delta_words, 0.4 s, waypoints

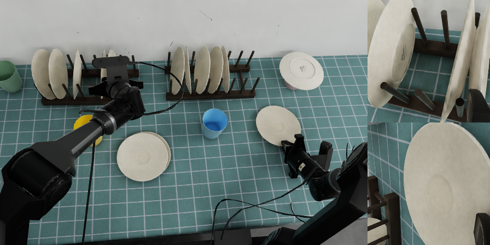R 402 886 348, -10 64 76, 9 77 -63, 7. L -142 769 486, -31 66 69, 95 15 28, 17. Camera 910, 8 90 42, 100 -9 0

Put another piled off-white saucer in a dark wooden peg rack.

R left 1 up 20 away 1 tipaway 2 ccw 1 close 7 L right 11 up 16 near 40 tipnear 1 cw 1 tipright 6 open 3
